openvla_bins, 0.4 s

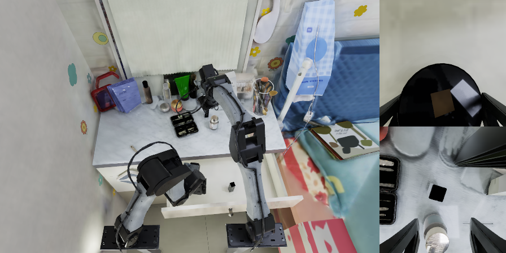R 94 -98 1031, 2 20 98, 87 -49 8, 54. L 30 254 1058, 31 -3 95, 95 4 -31, 80. Camera 924, -2 -56 -83

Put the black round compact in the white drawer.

128 128 128 128 128 128 143 128 133 135 129 128 128 171
